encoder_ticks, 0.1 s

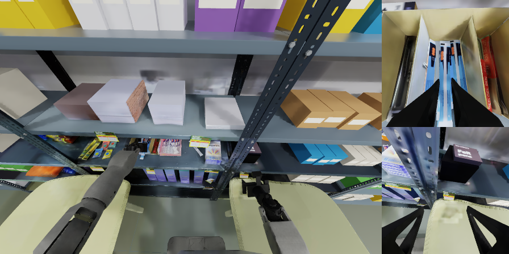R joints 32 -9 -4 118 0 -35 0, 413 -296 115, 79 -8 -61, 2 -99 16, 89. L joints 19 35 -25 -64 42 32 -3, 703 414 40, 66 -1 -75, -2 -100 0, 24. Torso joints -65. Base. Camera 157 60 842, 69 -1 -73, 0 -100 1
2409,1946,2004,3390,2043,1655,2048,89,2262,2441,1768,1324,2527,2415,2019,24,-65,0,0,2048

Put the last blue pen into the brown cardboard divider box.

2409,1946,2004,3390,2043,1655,2048,90,2265,2441,1768,1327,2527,2415,2020,36,-65,0,0,2048
